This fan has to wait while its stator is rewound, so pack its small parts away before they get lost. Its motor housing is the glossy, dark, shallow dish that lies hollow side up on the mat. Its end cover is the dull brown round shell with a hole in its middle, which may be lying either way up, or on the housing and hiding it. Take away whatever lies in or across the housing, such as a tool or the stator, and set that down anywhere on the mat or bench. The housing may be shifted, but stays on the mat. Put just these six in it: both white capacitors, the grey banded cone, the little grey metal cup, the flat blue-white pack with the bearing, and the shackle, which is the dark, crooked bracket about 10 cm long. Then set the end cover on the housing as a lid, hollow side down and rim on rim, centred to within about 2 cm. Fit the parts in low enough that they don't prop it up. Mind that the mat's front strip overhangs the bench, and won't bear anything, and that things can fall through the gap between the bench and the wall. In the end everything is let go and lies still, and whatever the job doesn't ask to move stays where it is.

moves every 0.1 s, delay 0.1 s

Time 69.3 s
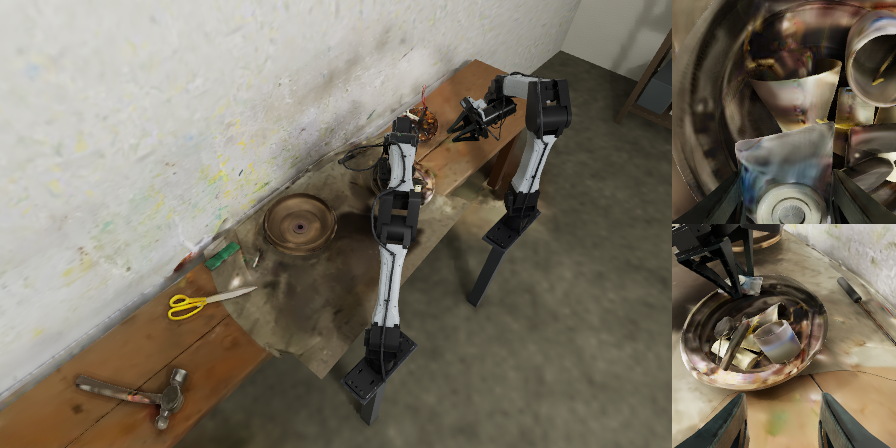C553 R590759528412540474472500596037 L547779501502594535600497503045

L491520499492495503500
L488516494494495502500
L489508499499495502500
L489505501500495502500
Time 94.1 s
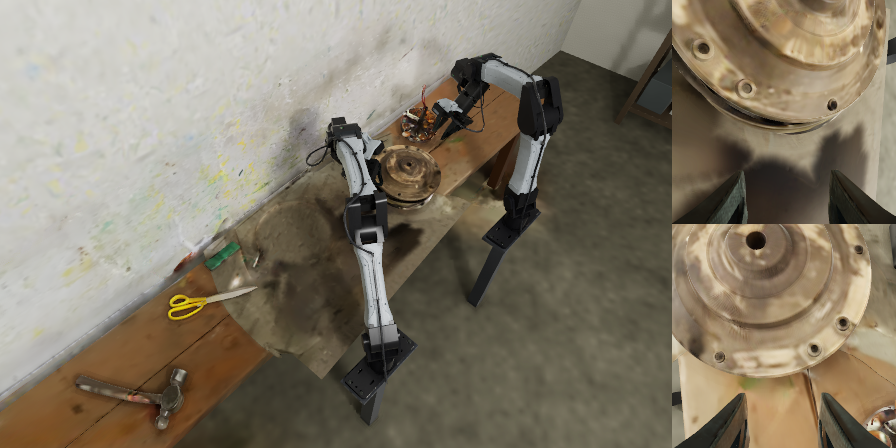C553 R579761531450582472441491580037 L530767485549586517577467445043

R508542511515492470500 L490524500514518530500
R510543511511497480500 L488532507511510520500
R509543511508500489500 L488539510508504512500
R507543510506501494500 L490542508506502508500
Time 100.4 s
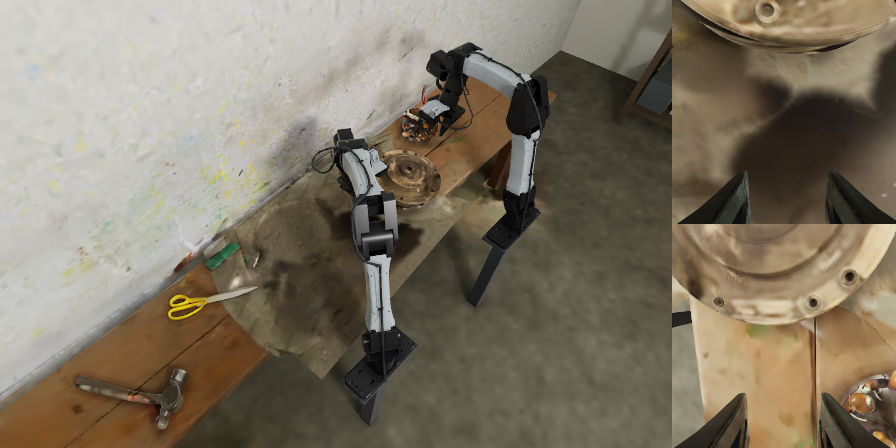C553 R579758532481597483431499572037 L521772476525594522569499427040

hold
hold
hold
hold
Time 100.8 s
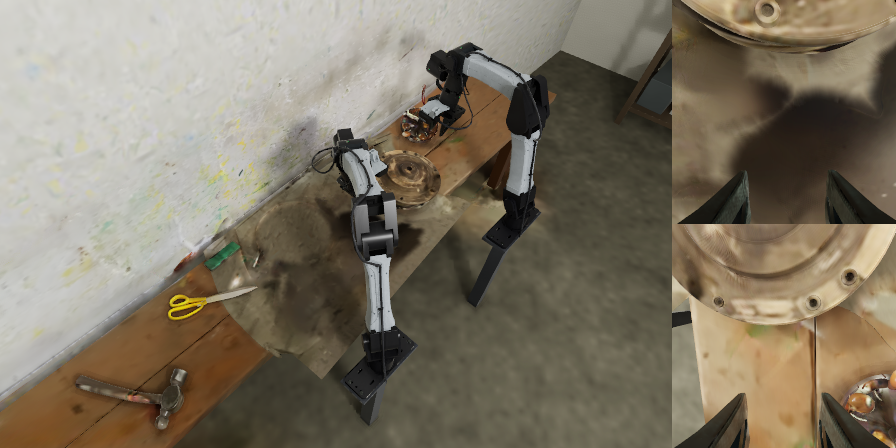C553 R579758532481597483431499572037 L521772476525594522569499427040

done
